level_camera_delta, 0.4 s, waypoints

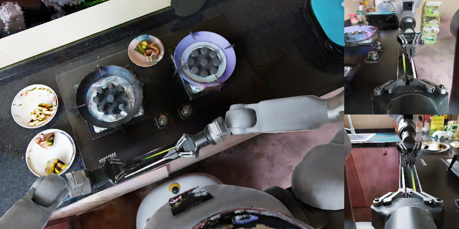R -23 934 116, -84 40 -36, -39 1 92, 5. L -112 924 102, 84 41 35, 39 0 -92, 4. Camera 952, 0 96 28, 100 0 0

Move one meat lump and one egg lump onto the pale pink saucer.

R502509511502502499495 L496521500500499501496
